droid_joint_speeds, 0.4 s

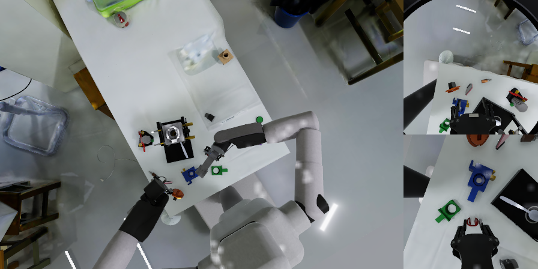R joints 68 40 -97 -106 15 40 53, 303 -44 29, -9 25 -96, 95 32 0, 37. L joints -118 48 138 -118 118 -54 28, 315 209 117, 0 -1 -100, 98 19 0, 69. Camera 352 -34 1318, 5 -2 -100, -55 -84 -1

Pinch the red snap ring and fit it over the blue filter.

[-0.02, -0.02, -0.01, 0.02, -0.01, -0.01, -0.02, 0.47, -0.02, 0.10, -0.02, 0.01, 0.21, -0.01, 0.19, 0.01]
